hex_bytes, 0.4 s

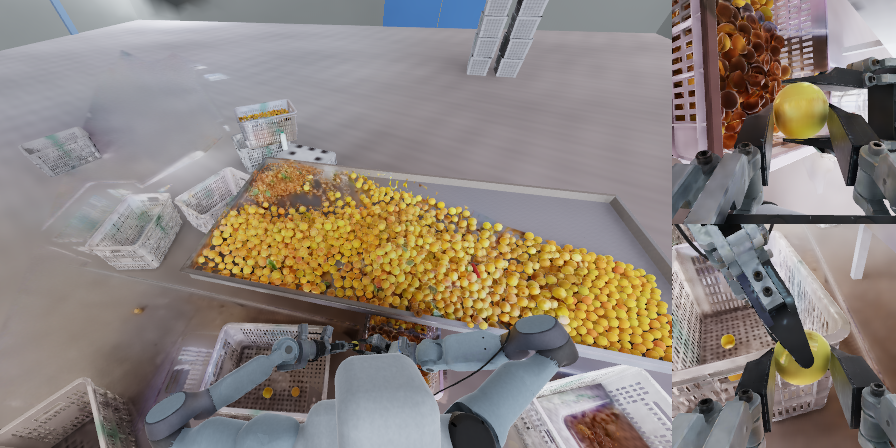R 49 1112 388, -87 42 27, 29 0 96, 34. L 45 1110 387, 84 50 23, 54 -83 -16, 33. Camera 1504, -2 72 70, 100 2 0

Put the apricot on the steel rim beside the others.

800800800800800800BE2800800800800800800B5D
